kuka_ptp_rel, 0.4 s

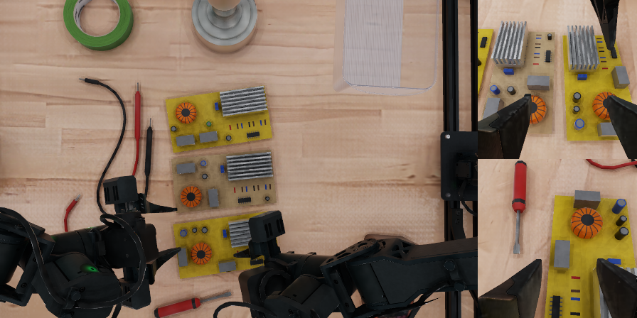R joints 26 105 57 -2 10 9, -169 -43 69, -13 65 -75, 98 20 1, 41. L joints -23 89 47 -4 -21 -24, -98 74 112, 9 -73 -68, -99 -12 0, 57. Camera -4 -11 704, 3 -4 -100, 1 -100 4

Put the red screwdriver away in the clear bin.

R: PTP_REL {A1 1.91, A2 8.85, A3 18.17, A4 -17.63, A5 -1.45, A6 1.50}
R: GRIP(34.4)
L: PTP_REL {A1 -2.02, A2 -12.83, A3 -5.10, A4 -8.40, A5 -1.42, A6 -1.64}
L: GRIP(58.0)
